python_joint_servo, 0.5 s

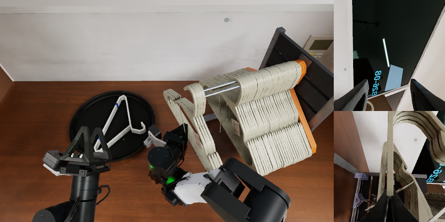R joints 51 111 47 63 76 -90, 375 -53 181, 90 -43 -1, 2 2 100, 5. L joints -32 37 10 60 -24 -85, 247 174 359, 87 -7 49, -47 22 86, 52. Camera -7 -7 779, 60 2 -80, 1 -100 -1
right.servo_j([0.892, 1.938, 0.812, 1.096, 1.324, -1.574])
right.gripper.move(0.005)
left.servo_j([-0.565, 0.648, 0.182, 1.041, -0.425, -1.482])
left.gripper.move(0.052)

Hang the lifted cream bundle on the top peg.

right.servo_j([0.698, 1.917, 0.757, 1.156, 1.177, -1.584])
right.gripper.move(0.000)
left.servo_j([-0.565, 0.648, 0.182, 1.041, -0.425, -1.484])
